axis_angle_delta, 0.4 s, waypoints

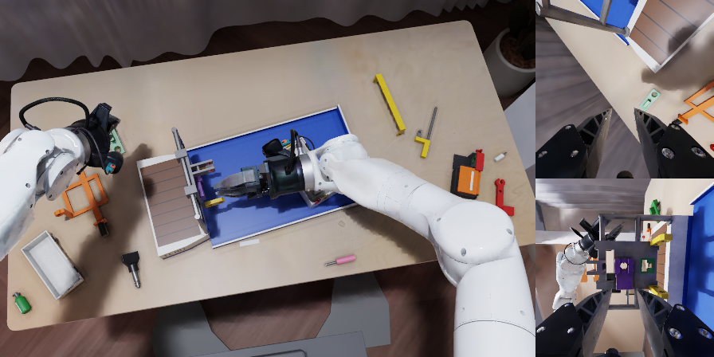R 440 67 142, -4 100 -1, 0 -1 -100, 38. L 597 279 161, 56 -20 -80, -58 60 -55, 31. Camera 172 15 999, 31 -4 -95, -14 -99 0

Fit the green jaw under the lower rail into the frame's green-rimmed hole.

right position: 0.0 0.0 0.0; rotation: 0.15 -0.46 0.87 0.1; gripper: 3.7
left position: 1.2 2.1 -6.3; rotation: 0.87 0.07 -0.48 26.3; gripper: 3.1
